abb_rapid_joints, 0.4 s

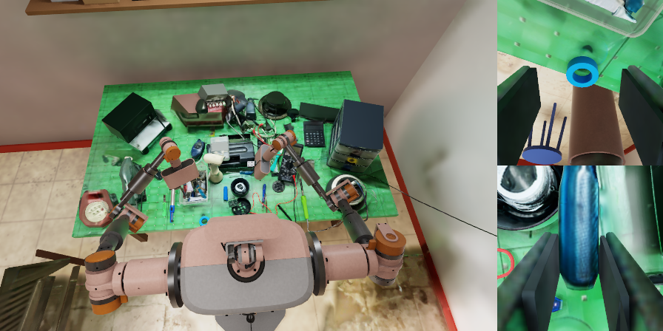R joints 146 -88 -128 -63 48 95 -46, 508 -63 105, 5 33 -94, 99 -12 1, 19. L joints -126 -78 134 -98 -58 119 -86, 405 240 161, -31 -13 -94, 42 -91 -1, 40. Camera -107 -1 1353, 46 -3 -88, -7 -100 0
T_ROB_R: MoveAbsJ [145.8,-88.4,-127.8,-62.7,47.5,94.8,-45.8], vmax, fine, tool0;
T_ROB_R: g_MoveTo 19.5;
T_ROB_L: MoveAbsJ [-126.3,-78.2,134.5,-98.1,-57.5,118.5,-85.7], vmax, fine, tool0;
T_ROB_L: g_MoveTo 39.8;

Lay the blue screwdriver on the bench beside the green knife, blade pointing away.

T_ROB_R: MoveAbsJ [134.9,-87.3,-127.7,-89.8,40.8,104.0,-22.0], vmax, fine, tool0;
T_ROB_R: g_MoveTo 0.0;
T_ROB_L: MoveAbsJ [-123.8,-91.4,135.3,-99.1,-48.9,117.6,-109.3], vmax, fine, tool0;
T_ROB_L: g_MoveTo 40.4;
